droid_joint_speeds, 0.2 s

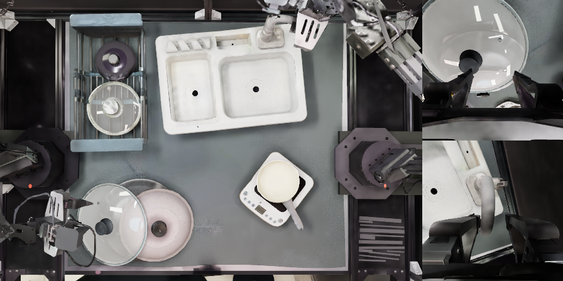R joints -51 3 1 -1 71 -35, 339 -210 213, 20 16 -97, 95 -27 16, 33. L joints -67 -38 62 34 55 -76, -132 302 129, -2 -53 -85, 99 -14 6, 55. Camera 48 -4 959, 2 -1 -100, 0 -100 1

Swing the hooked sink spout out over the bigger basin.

[-0.02, 0.02, -0.02, 0.00, 0.00, -0.16, 0.43, -0.24, 0.49, -0.17, 0.12, -0.13, -0.45, 0.01]
